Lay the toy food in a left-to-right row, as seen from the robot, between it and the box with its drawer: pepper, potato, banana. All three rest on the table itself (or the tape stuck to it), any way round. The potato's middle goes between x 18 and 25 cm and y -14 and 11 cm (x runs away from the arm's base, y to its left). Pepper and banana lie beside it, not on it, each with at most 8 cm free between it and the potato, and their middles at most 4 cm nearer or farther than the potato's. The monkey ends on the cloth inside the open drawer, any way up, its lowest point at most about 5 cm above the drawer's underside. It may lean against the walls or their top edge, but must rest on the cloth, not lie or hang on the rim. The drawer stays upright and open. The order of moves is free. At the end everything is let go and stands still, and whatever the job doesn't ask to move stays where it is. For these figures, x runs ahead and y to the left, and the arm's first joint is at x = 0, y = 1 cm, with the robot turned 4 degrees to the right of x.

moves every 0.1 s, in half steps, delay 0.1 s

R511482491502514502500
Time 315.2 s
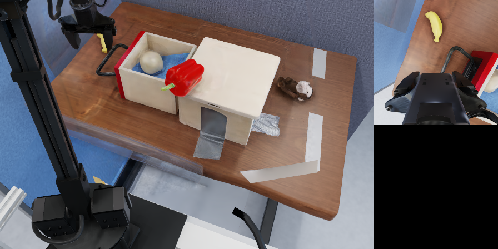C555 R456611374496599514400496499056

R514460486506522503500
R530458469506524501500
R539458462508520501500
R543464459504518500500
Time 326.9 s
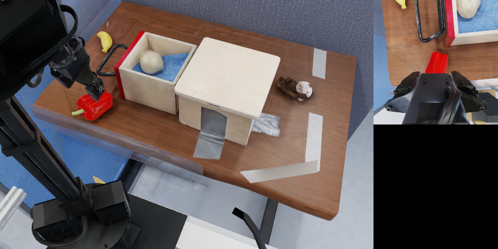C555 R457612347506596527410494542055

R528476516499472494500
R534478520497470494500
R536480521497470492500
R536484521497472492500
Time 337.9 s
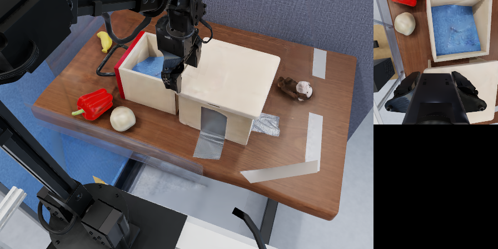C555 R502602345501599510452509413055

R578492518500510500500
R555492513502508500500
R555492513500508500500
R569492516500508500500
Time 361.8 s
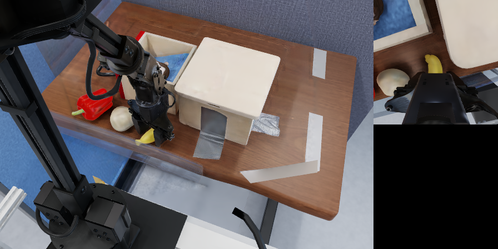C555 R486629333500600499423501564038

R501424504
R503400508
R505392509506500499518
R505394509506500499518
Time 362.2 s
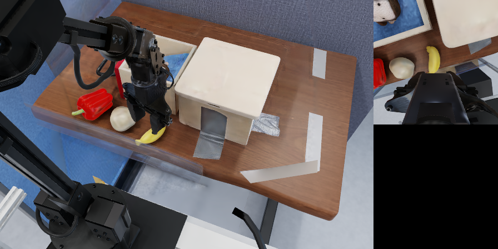C555 R485614332499600496423502563042

R503418506504500500509
R501440506
R502470502
R502486502
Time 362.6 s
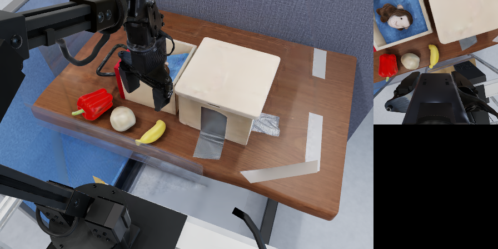C555 R486601333500600497423502564055

R498494498
R498494498
R500494500
R498494500
R500496500
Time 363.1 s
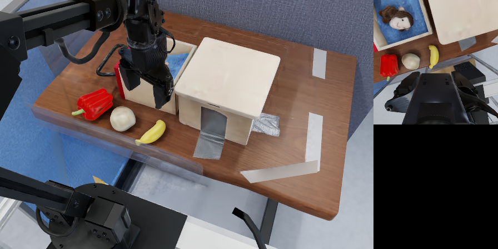C555 R486600333500600498423502564055

R500496500
hold
hold
hold
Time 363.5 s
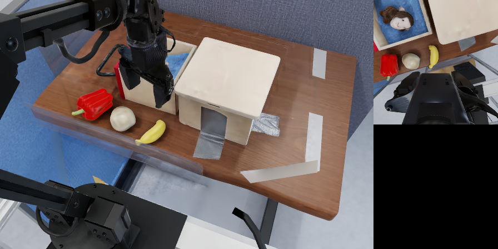C555 R486599333500600498423501563055

hold
hold
hold
hold
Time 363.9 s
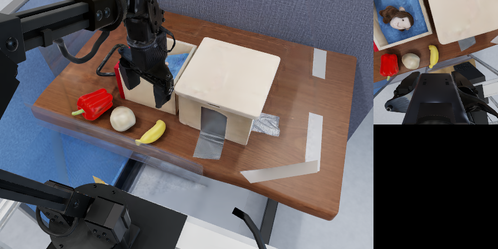C555 R486599333500600498423501563055

hold
hold
hold
hold
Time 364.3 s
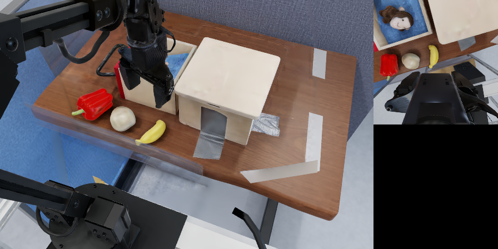C555 R486599333500600498423502563055

hold
hold
hold
hold
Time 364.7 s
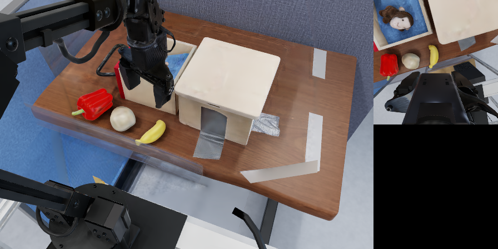C555 R486599333500600498423502563055

done
